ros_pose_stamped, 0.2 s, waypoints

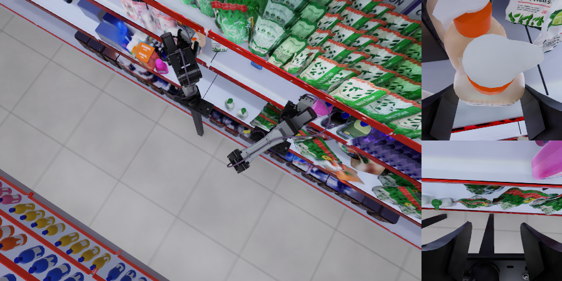R 129 -252 441, 70 -2 -72, -2 -100 1, 64. L 278 372 390, 92 -21 -34, -21 -98 1, 77. Camera -335 -48 1588, 15 8 -99, 46 -89 0
right_pose: {position: {x: 0.1293, y: -0.2525, z: 0.4415}, orientation: {x: 0.926, y: -0.007, z: 0.377, w: 0.008}}
right_gripper: {position: 0.0642}
left_pose: {position: {x: 0.2779, y: 0.3717, z: 0.3897}, orientation: {x: 0.814, y: -0.084, z: 0.571, w: 0.067}}
left_gripper: {position: 0.0769}

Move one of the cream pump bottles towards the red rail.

right_pose: {position: {x: 0.1294, y: -0.2525, z: 0.4415}, orientation: {x: 0.926, y: -0.007, z: 0.377, w: 0.008}}
right_gripper: {position: 0.0645}
left_pose: {position: {x: 0.2768, y: 0.3708, z: 0.3913}, orientation: {x: 0.812, y: -0.085, z: 0.573, w: 0.073}}
left_gripper: {position: 0.0623}
